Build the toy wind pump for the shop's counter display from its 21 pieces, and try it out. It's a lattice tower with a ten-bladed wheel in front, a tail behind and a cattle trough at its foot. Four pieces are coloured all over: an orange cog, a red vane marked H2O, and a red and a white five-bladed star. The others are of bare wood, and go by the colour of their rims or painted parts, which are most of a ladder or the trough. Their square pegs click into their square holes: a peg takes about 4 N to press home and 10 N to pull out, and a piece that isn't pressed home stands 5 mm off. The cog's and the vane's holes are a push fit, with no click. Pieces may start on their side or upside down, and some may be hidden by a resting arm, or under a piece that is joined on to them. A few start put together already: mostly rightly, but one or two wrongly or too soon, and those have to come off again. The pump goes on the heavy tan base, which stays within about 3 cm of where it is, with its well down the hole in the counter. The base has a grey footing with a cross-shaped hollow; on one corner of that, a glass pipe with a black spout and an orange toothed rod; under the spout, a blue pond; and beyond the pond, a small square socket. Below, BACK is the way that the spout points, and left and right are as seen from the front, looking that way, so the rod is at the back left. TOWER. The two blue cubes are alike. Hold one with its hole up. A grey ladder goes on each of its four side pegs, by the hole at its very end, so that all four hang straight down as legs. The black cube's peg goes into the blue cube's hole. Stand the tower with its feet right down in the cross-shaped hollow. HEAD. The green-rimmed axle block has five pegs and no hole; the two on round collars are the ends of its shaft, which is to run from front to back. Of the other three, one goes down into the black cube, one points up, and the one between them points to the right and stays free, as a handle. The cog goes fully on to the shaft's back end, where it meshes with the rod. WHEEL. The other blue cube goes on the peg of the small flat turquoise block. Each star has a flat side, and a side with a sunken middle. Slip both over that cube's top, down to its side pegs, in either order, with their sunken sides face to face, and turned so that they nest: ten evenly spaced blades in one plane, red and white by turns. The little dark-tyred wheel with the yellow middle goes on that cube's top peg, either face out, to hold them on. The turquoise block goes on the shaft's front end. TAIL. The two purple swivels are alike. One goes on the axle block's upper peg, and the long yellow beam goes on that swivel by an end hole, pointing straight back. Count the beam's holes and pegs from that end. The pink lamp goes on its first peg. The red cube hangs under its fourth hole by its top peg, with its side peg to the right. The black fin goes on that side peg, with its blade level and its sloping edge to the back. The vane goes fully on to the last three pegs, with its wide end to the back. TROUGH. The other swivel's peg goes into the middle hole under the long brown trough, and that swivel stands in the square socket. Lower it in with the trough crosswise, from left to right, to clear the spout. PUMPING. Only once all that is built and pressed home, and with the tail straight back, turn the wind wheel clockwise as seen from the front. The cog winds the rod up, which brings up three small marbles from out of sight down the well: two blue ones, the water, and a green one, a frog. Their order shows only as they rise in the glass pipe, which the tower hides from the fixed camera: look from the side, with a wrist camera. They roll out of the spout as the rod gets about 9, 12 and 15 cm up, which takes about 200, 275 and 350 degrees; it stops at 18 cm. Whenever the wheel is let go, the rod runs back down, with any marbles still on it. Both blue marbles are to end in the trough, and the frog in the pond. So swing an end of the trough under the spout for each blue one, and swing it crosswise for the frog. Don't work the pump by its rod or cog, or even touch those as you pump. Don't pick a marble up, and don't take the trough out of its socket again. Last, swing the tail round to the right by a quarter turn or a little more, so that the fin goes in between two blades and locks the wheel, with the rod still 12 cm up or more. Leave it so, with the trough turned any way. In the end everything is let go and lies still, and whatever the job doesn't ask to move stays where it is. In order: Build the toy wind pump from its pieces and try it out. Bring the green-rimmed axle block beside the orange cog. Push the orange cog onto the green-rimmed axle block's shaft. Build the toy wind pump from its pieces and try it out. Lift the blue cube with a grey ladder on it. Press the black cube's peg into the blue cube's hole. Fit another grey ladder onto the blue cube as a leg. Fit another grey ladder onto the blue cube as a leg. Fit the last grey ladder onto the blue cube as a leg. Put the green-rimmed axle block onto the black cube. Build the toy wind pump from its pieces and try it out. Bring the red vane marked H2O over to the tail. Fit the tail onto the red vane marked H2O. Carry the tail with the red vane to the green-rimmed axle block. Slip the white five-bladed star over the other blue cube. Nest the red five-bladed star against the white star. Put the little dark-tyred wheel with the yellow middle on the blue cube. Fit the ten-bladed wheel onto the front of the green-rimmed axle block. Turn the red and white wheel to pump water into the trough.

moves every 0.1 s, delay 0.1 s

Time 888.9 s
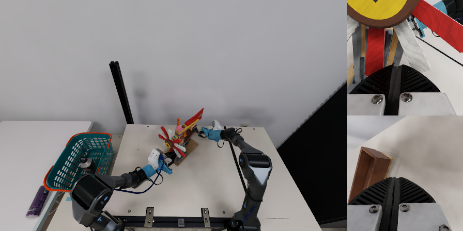C546 R554702401442565549571570490000 L507682352575517564565468432000

R499502505493505511500 L488504509502497501500
R499502505493504511500 L488503509502497501500
R500502505493504509500 L490503507502498501500
R499502504495503506500 L494502505
R499502504495502506500 L495501504502499500500
